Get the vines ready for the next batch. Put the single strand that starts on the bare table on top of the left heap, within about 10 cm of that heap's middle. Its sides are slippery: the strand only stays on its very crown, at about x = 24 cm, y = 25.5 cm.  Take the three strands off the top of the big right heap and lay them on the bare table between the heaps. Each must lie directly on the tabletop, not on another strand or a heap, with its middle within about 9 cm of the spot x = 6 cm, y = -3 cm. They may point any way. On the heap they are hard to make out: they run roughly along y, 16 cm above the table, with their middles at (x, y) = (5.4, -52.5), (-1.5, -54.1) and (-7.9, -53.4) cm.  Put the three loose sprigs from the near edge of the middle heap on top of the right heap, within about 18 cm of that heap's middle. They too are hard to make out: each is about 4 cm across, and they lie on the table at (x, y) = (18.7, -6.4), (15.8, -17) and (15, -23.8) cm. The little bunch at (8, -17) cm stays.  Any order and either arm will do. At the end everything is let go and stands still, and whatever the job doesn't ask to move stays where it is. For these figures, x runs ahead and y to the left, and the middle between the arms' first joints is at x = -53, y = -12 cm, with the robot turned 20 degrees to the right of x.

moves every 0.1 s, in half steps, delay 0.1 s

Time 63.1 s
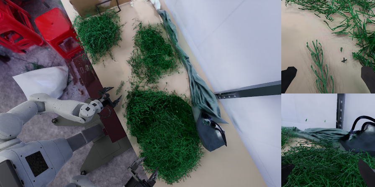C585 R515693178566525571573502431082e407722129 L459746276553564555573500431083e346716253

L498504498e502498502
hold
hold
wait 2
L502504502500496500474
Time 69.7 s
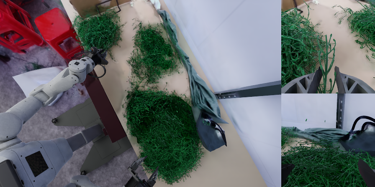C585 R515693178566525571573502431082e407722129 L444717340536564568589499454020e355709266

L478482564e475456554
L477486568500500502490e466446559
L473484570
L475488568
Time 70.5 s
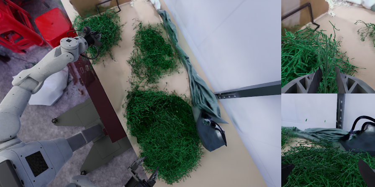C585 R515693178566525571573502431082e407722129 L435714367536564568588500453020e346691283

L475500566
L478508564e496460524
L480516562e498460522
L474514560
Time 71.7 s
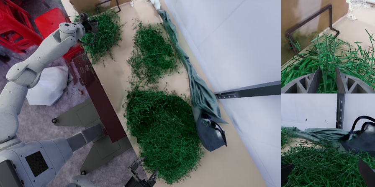C585 R515693178566525571573502431082e407722129 L429723388535564568589500454020e348682289

L497506508
L497506508
L499508508
L499508506
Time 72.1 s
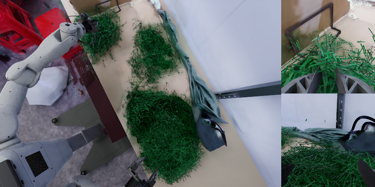C585 R515693178566525571573502431082e407722129 L428724390535564568589500454020e348681289

L500504504
hold
hold
hold
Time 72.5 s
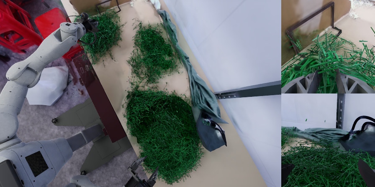C585 R515693178566525571573502431082e407722129 L428725390535564568589500454020e349681289

hold
L502500500498500500525
L502498500498500500526
L500498500500500500519
hold
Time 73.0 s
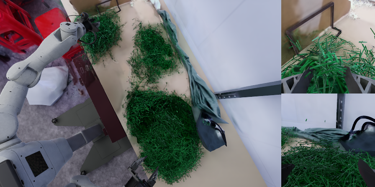C585 R515693178566525571573502431082e407722129 L428725391535564568589500454044e349681289

hold
hold
hold
R501502506492496499467 L496488496
R503506510482492498467 L495476489
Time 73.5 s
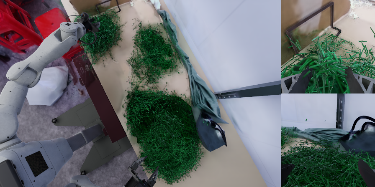C585 R515693179566527571573500432069e409721127 L428724390535565568589500454044e348681289

R502508516472486497481 L491460485
R504508522466482497500 L490454483
R506508523466482497500 L492452479500504500500
R506510523466482499500 L495456473500506500500
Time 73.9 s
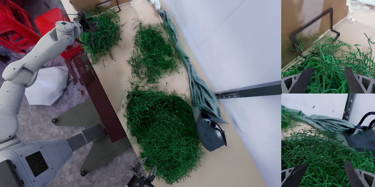C585 R516695182559539570579486441050e417718118 L427717387536565567588500453044e344680289

R504510522464482498500 L501464470498512502500
R504508522464482496500 L509476467498516504500e473468507
R506508523466482497500e567454473 L515484469498518504500e477466510
R506510521466482497500e566450480 L515490471497520506500
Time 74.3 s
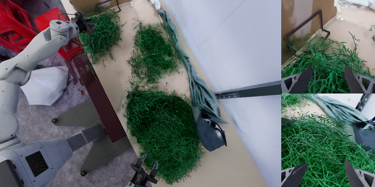C585 R517697187550558564587470460050e433707107 L428711379541567561583501444044e339675290

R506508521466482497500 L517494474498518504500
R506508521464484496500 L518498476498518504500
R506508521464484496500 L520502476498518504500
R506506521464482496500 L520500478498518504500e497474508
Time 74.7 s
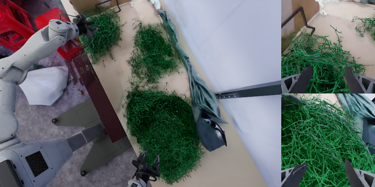C585 R518700191544572553590460481050e447694105 L433711373548570553574501433044e337672291

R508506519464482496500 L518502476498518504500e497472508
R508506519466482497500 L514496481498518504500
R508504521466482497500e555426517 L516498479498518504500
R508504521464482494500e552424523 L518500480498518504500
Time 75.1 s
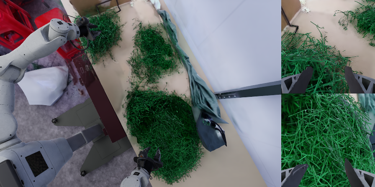C585 R518701195539582541590457501050e457683107 L436712368552572545565502424044e337669292

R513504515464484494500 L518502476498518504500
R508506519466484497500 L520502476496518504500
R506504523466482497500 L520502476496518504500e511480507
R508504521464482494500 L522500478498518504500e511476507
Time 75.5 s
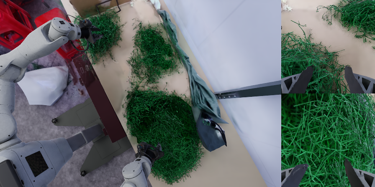C585 R519704199537590521587458526050e467668115 L441713362556576534552501414044e339667293

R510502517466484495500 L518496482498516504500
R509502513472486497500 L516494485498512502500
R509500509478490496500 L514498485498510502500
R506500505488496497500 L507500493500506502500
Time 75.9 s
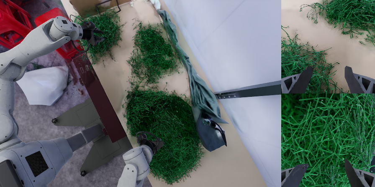C585 R521704203538592507582463543050e472655123 L444713358557578527543500410044e341664294

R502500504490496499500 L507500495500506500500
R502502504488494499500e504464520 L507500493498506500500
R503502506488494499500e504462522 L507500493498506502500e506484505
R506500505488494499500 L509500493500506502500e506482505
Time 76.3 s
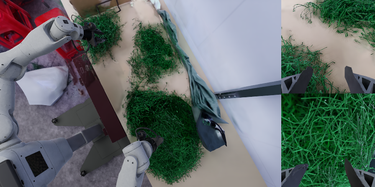C585 R521705204538592501581466549050e473650128 L445714356557579524539500408044e342664294

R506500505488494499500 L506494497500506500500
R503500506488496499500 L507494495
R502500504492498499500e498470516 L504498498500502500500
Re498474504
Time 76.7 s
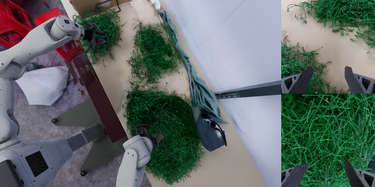C585 R521706205538593496579470554050e473646132 L446714355558579522536500407044e343662295

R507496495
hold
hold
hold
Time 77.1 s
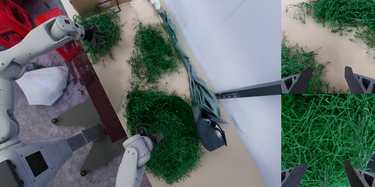C585 R521705205539592495579470554050e473644132 L446713355558579522536500407044e343662295

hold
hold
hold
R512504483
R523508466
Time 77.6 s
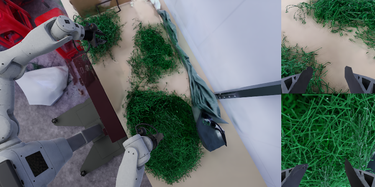C585 R522705204539592495579469554050e473644131 L446713355558579522535500407044e343662295

R533512451500502500500
R538514445e492490461
R528510459e493482471
R530510459
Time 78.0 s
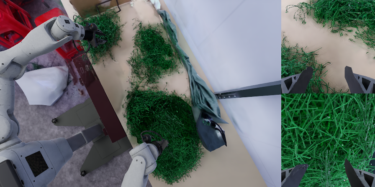C585 R528708195539592495579470553050e472644126 L446713355558579522535500407044e343662295

R530516461500500498500
R528520459
R514512477
R509516491e500492500
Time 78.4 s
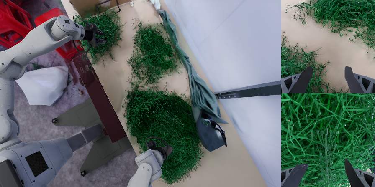C585 R534710188540592495579469552050e471644121 L446713355558579522535500407044e343662295

R510524497e501492506
R511522495
R508518499
R504518500
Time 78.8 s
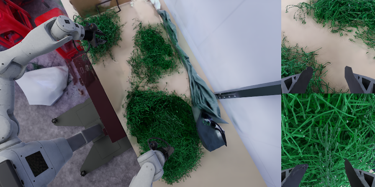C585 R536714187540592495579468552050e471644122 L446713355558579522535500407044e343662295

R502516500
R502514500
R504514500
R504514498
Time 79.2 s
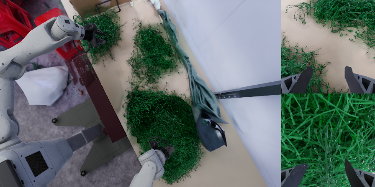C585 R537716187540592495579468552050e471645122 L446713355558579522535500407044e343662295

R502512500
R498508500e500492504
R498504502e500490502
R498504500
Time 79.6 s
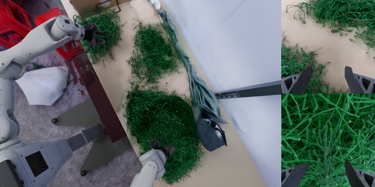C585 R538718187540592496579468552050e471645123 L446713355558579522535500407044e343662295

R498504500
R498504500
R498502500
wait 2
R498504500500500500460
R498506500500500500460
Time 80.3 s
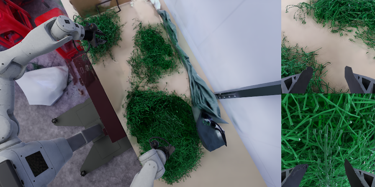C585 R538718187540592495579469553035e471644123 L446713355558579522535500407044e343662295

R500504500500500500465
R500500500500502500477
R500500500500502500477
R500500500502500500477
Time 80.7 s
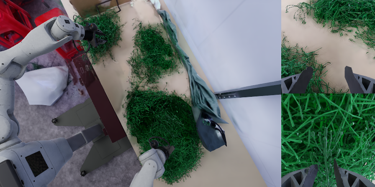C585 R538719187540592495579469553023e471644123 L446713355558579522535500407044e343662295

hold
hold
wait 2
R490474501
R480450504
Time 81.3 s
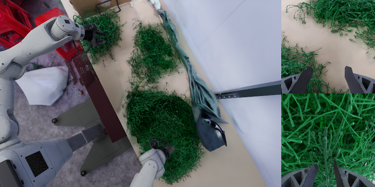C585 R536718186538592495580470552023e471643122 L446713355558579522535500407044e343662295

R465432525502496498490
R452426541502492496490
R450448555505490494490
R458476562507488495490
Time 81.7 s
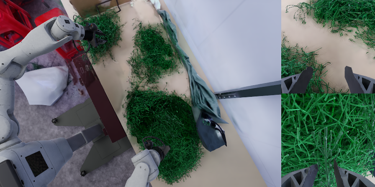C585 R528706193540592498577467555023e470639122 L446713355558579522535500407044e343662295

R458492558504488496490
R458492558504488498490e502484522
R458494560504486498490e502484524
R462492555505488494490
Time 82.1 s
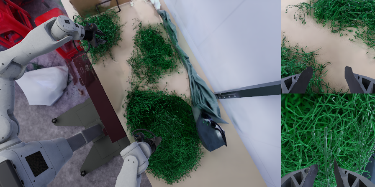C585 R519705205541591505571465560023e471637126 L446713355558579522535500407044e343662295

R460496556504488496490
R458496562504488498490
R458496560506488497490
R458496558506488497490
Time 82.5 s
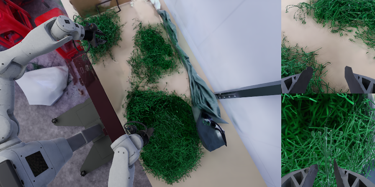C585 R511705215542590510566462564023e472636131 L446713355558579522535500407044e343662295

R456496558504488498490
R458496560504488498490
R458496560506488497490
R456496560506488497490
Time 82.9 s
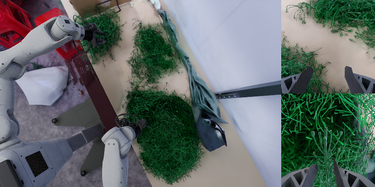C585 R502704229543589518559458569023e472637138 L446713355558579522535500407044e343662295

R456496558504488498490
R458496558504488498490
R460496560506488497490
R460496558506490497490
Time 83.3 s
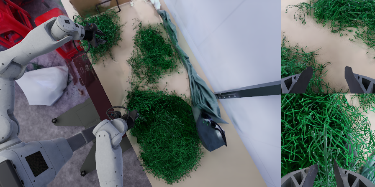C585 R493704239542588523553455572023e472638145 L446713355558579522535500407044e343662295

R460496556504490496490
R460494558504488496490
R460496558504488498490
R462498559506488499490
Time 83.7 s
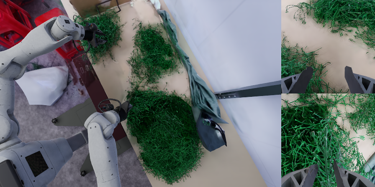C585 R485704251541586529546452575023e471639153 L446713355558579522535500407044e343662295

R460502560506488497490
R460504558504488496490
R462508561506488497490e490526543
R466512561506488497490e490532541
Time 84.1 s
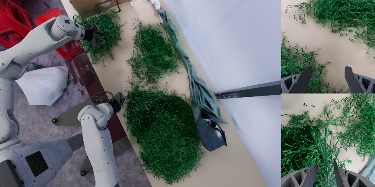C585 R476705263540584536539449577023e469641162 L446713355558579522535500407044e343662295

R460518556504488500490
R464518559506488499490
R468522559506486497490
R468528555504486496490
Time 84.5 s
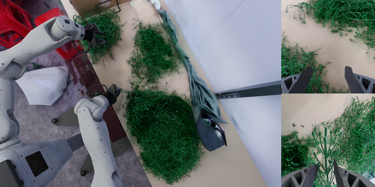C585 R468710276537582544529445578023e466648171 L446713355558579522535500407044e343662295

R473532552504488496490
R475538552504488498490
R475540550504488498490
R479544548506488497490
